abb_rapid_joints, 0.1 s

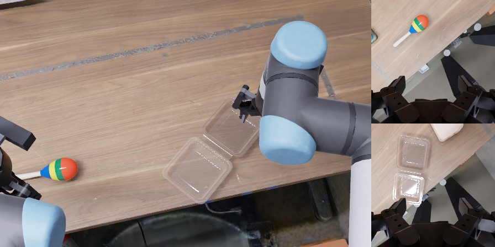R joints -203 -115 116 -90 -89 19, 336 -245 296, 0 1 -100, -67 -74 -1, 85. L joints -204 -118 116 -88 -90 17, 323 250 302, 0 1 -100, -66 -75 0, 85. Camera 7 -4 1138, 41 -10 -91, -23 -97 0
T_ROB_R: MoveAbsJ [-203.5,-115.5,116.1,-90.2,-89.2,18.6], vmax, fine, tool0;
T_ROB_R: g_MoveTo 84.9;
T_ROB_L: MoveAbsJ [-204.5,-117.7,116.3,-88.3,-89.7,16.9], vmax, fine, tool0;
T_ROB_L: g_MoveTo 85.0;

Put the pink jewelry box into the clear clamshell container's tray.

T_ROB_R: MoveAbsJ [-206.1,-112.8,117.3,-93.9,-88.3,25.6], vmax, fine, tool0;
